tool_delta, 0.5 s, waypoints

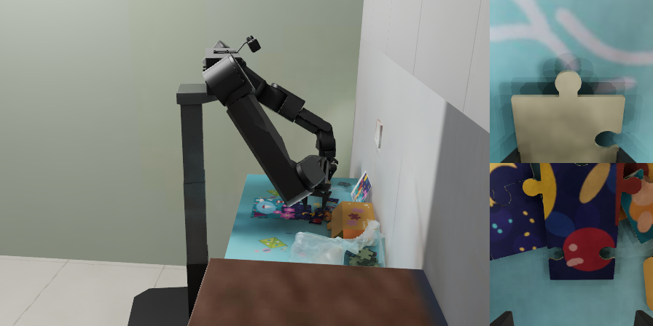R 253 748 1573, 0 100 1, 93 0 -36, 61. L 351 791 1959, 0 100 -1, -98 0 -19, 44. Base. Camera 811, 0 34 94, 100 0 0

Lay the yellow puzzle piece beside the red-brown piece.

R499496505500499499501 L499499501500500499515 B500500500
